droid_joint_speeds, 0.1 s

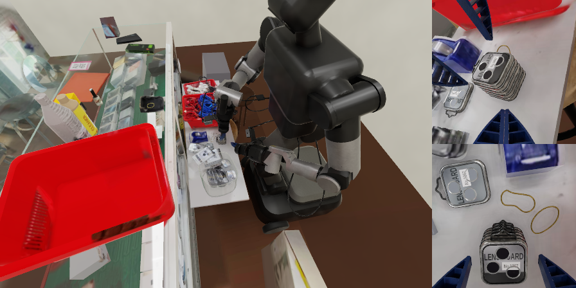R joints -16 -31 41 -118 -22 98 -27, 246 -144 67, 12 -3 -99, -18 -98 1, 60. L joints 10 25 -54 -94 -126 -1 -2, 194 -76 48, 48 -76 -44, -85 -27 -45, 0. Camera 424 535 938, -13 -57 -81, -98 22 0

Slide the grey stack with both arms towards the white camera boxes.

[0.05, 0.03, 0.10, 0.29, 0.12, -0.34, -0.04, 0.41, -0.20, -0.22, -0.07, 0.36, 0.02, 0.08, -0.01, 1.00]
